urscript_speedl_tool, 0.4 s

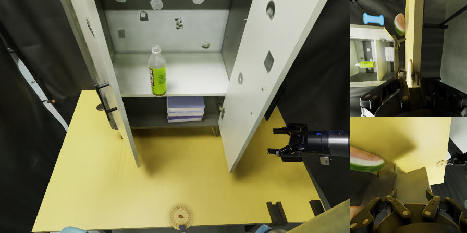R 343 630 393, -73 57 38, -47 0 -88, 88. L 36 925 163, -11 9 99, 1 100 -9, 30. Camera 932, 1 78 62, 100 -1 0

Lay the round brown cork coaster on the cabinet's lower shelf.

speedl(in_tool([0.000, 0.000, 0.000, 0.00, 0.00, 0.00]), a=5) # right
rq_move(0) # right
speedl(in_tool([-0.001, -0.016, 0.002, 0.00, 0.00, 0.01]), a=5) # left
rq_move(255) # left
